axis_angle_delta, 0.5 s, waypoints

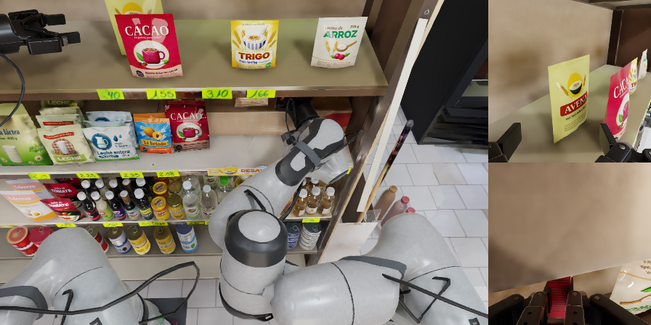R 648 -115 171, 92 36 18, -36 93 -1, 18. L 503 392 456, 57 -79 -24, -81 -59 1, 88. Camera -197 34 872, 61 -2 -80, -3 -100 0

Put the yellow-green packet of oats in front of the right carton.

right position: 0.0 0.0 1.0; rotation: 0.96 0.26 -0.13 0.3; gripper: 0.0
left position: 1.8 0.4 0.4; rotation: -0.18 -0.90 -0.39 1.0
